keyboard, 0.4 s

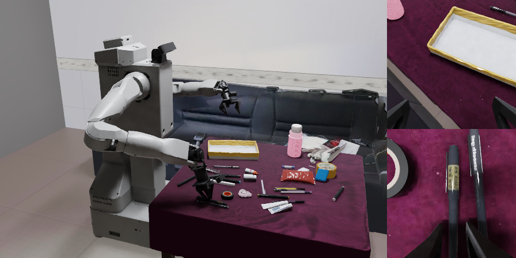R 72 860 1429, 31 94 -15, -45 0 -89, 25. L 258 690 2201, 29 65 -71, -93 0 -38, 89. Base. Head 0 60. Camera 880, 0 34 94, 100 0 0

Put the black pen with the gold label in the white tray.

R> d3 f6 w3 i1 x25
